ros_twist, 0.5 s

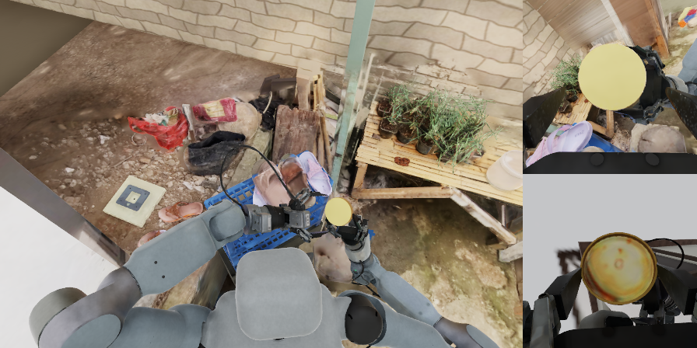R 256 -212 421, 29 40 87, 45 74 -49, 79. L 254 -177 436, 13 -94 -32, -85 7 -53, 100. Camera -101 23 1217, 54 -3 -84, -10 -99 -3

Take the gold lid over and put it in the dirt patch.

right_twist: {linear: {x: 0.000, y: 0.000, z: 0.000}, angular: {x: 0.00, y: 0.00, z: 0.00}}
right_gripper: {position: 0.038}
left_twist: {linear: {x: 0.005, y: -0.033, z: -0.012}, angular: {x: 0.00, y: 0.00, z: 0.00}}
left_gripper: {position: 0.100}
